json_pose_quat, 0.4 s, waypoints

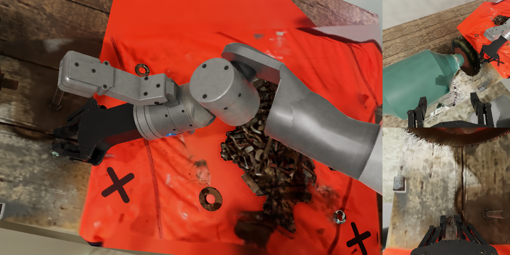R 395 180 39, -7 62 -78, 99 11 0, 15. L 256 433 298, 75 -32 -58, -38 -92 2, 72. Camera 76 237 727, 48 -30 -83, 9 -92 38
{"right": {"position": [0.395, 0.180, 0.039], "rotation": [0.245, -0.629, -0.704, -0.219], "gripper": 0.015}, "left": {"position": [0.256, 0.433, 0.298], "rotation": [0.095, 0.874, -0.169, 0.446], "gripper": 0.072}}

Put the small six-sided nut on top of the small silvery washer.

{"right": {"position": [0.395, 0.177, 0.035], "rotation": [0.244, -0.630, -0.704, -0.219], "gripper": 0.011}}
